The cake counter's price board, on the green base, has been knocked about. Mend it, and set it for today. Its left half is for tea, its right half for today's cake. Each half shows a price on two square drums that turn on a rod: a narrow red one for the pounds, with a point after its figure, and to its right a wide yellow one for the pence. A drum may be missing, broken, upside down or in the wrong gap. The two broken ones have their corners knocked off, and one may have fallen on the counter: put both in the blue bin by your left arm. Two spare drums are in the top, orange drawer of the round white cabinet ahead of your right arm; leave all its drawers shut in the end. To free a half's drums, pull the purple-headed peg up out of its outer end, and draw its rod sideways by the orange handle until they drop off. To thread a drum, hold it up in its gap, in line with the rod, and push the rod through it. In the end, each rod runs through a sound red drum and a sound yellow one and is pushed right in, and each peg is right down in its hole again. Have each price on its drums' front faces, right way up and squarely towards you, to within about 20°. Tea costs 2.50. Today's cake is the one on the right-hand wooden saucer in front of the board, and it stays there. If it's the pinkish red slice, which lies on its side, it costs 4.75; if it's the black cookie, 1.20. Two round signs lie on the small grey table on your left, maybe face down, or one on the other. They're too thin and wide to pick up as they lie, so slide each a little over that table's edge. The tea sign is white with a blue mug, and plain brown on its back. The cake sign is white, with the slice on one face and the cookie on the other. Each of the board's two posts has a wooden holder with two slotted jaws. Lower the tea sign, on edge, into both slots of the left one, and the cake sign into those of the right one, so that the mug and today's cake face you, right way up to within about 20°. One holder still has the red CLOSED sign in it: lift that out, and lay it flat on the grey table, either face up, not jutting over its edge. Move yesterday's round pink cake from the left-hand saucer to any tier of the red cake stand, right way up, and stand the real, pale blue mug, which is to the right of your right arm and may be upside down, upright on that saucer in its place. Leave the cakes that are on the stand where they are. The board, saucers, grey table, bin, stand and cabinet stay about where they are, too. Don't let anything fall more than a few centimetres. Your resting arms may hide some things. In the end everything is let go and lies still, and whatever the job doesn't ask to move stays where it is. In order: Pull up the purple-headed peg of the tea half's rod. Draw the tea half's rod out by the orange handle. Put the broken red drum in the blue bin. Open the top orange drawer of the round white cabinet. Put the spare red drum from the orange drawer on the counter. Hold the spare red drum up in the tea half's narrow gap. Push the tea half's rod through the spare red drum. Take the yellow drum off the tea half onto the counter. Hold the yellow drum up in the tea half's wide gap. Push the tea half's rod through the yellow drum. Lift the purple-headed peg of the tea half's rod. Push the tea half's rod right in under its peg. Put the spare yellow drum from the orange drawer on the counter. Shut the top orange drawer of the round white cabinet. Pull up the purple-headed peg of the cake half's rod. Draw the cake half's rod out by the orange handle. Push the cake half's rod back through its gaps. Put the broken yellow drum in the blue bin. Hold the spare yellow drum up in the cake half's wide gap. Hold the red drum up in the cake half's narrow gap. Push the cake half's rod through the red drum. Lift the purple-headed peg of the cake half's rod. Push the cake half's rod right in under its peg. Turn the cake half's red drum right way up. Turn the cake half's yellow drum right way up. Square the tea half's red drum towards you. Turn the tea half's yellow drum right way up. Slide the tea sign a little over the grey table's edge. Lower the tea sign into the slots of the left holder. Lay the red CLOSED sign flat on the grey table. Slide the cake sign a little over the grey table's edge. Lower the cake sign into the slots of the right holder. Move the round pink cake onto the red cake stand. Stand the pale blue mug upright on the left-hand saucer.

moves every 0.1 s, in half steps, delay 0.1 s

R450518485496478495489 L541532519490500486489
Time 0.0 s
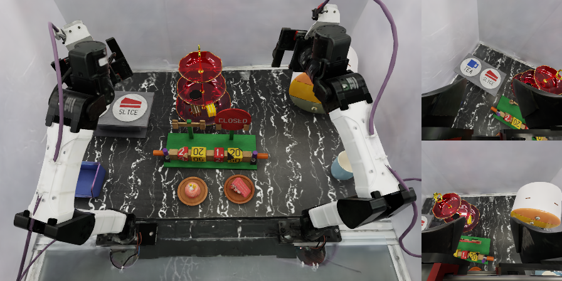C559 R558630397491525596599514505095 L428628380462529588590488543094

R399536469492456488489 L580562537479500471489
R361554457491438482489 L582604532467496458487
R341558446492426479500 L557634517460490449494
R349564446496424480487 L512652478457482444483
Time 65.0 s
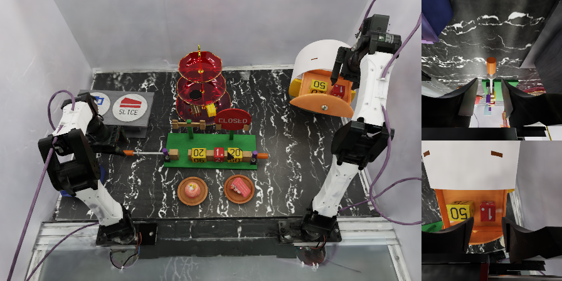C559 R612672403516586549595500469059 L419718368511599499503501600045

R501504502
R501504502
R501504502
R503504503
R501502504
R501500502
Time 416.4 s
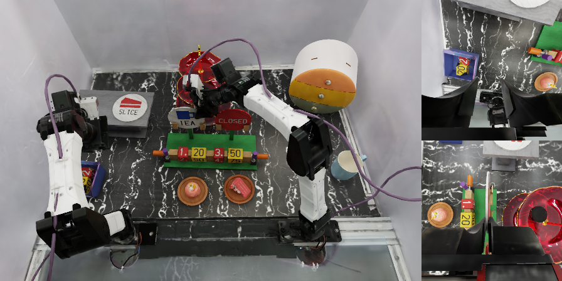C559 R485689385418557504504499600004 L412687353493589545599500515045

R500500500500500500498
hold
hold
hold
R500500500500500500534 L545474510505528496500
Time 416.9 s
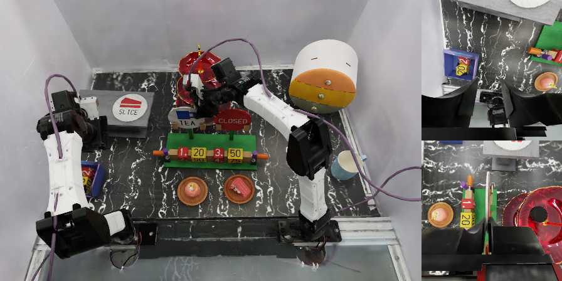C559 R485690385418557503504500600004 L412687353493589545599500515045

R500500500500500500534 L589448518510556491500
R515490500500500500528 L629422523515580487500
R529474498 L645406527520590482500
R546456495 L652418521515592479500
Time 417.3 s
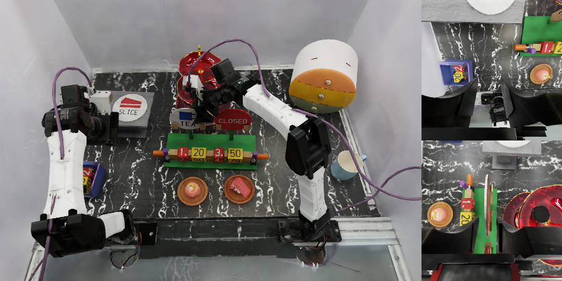C559 R485691385419558502504501600037 L427677357510585552599498484045

R560440493502502501500 L655436518509594481500
R578414490502512499500 L660458512507596481500
R584386482502522499500 L665468510509596481500
R591350469501536498500 L666482506513596480500
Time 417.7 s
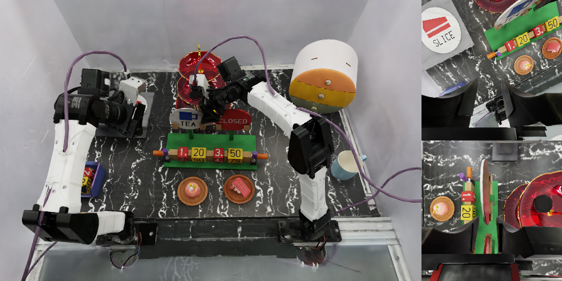C559 R493690386421561503507505600037 L450670360539581544581494441045

R596332466498552494500 L670486511514596477500
R607332461490570488500 L671490517518596476505
R617344458483582484500 L674488526522594475505
R634376451475592480500 L661492539522590475500
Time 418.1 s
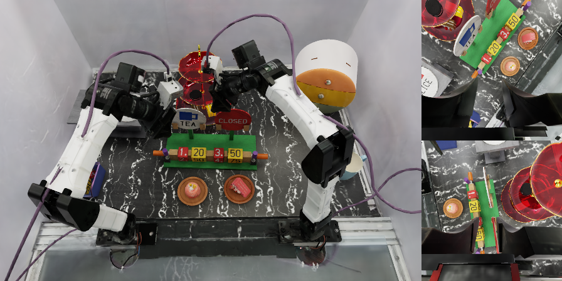C559 R504665382425562521531505595037 L475672360560577523546491411049

R646404445472596477500 L649494548521584473500
R666444435468600476500 L617502572518570476500
R679464427470600475500 L592512588516558477500
R689486420472602475500 L566522598511544482500
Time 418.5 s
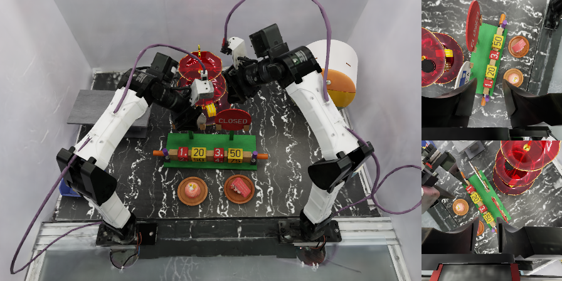C559 R521654376444573540567511573037 L494675371570571506512496401050

R693496419474600476500 L547532599508534483500
R685520421476598476500 L543536569502522487500
R678542425474596476500 L545540539499516490500
R657572432477586478500 L538522508499512490500
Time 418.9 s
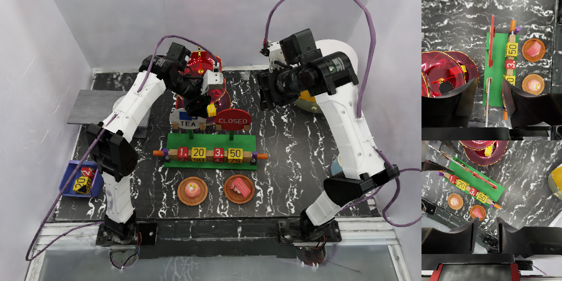C559 R546654366472582549593510536037 L499683384572570500502498400050

R643590440482578480500 L532502503500510487500
R628608446489564482500 L525496499499510488500
R613610459500552485500 L517500495497508490500
R602614472507540488500 L515500496495508491500
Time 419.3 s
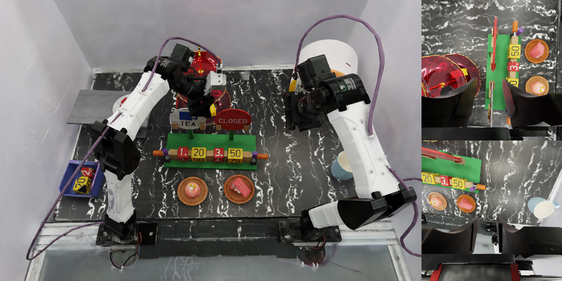C559 R565672354495591540600504504037 L502683385573569500500500400050

R596616480512532490500 L513500496495508491500
R568574497514520492500 L513502496496506493500
R542532509517510493500 L510502497496504495500
R518496520517502493500 L506498498
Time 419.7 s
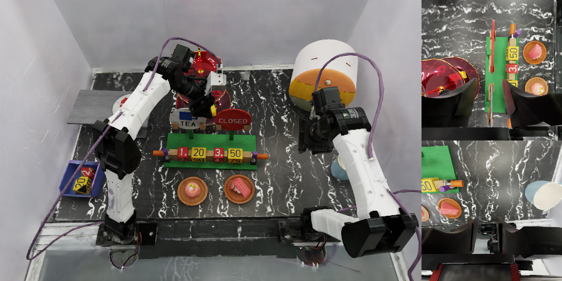C559 R576687350502592540599502490037 L503684385575566497498498400050

R513494515513500494500 L502494499
R511498503508500493500 L501496502
R512500499507500494500
R512500497505502494500 L499498502
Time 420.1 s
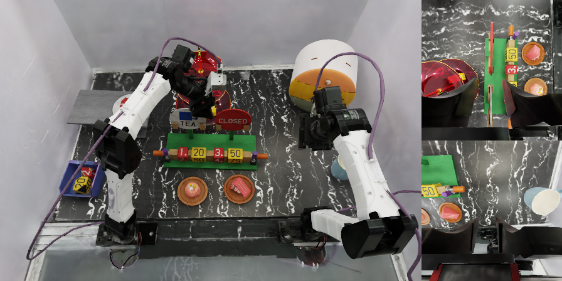C559 R576687352502590544600502491037 L503683384576565496497498400050

R512500497503502495500
R508500500
R506502498
R504502499
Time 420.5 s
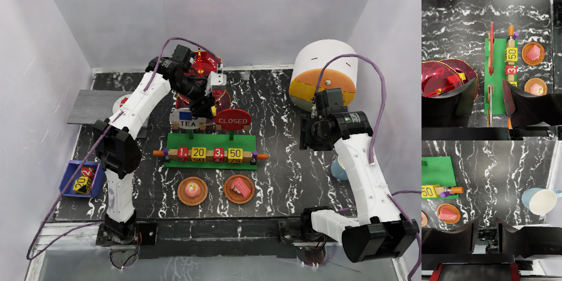C559 R577687352504589546600500491037 L504683384576565496497498400050

hold
hold
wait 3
L512508499
L527518499
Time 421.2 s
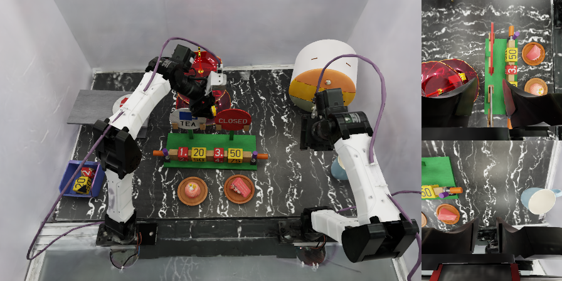C559 R578687352505589546600500490037 L504683385576565497497498400050

L535526498
L536536494
L526542495495496506500
L516544499493494506500
